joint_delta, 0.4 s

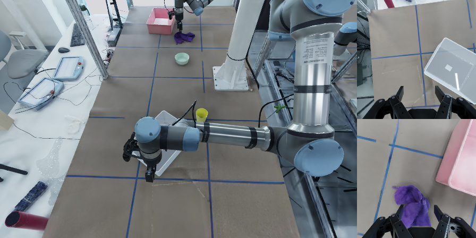R joints 52 -98 106 -66 123 35, 409 -554 72, 0 0 -100, 22 -98 0, 87. L joints -91 -86 -99 -89 -134 4, 478 823 250, 5 4 -100, -10 -99 -5, 88. Camera 350 1093 1018, 3 -57 -82, -100 -3 -2

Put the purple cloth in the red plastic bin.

R473512449553486528500
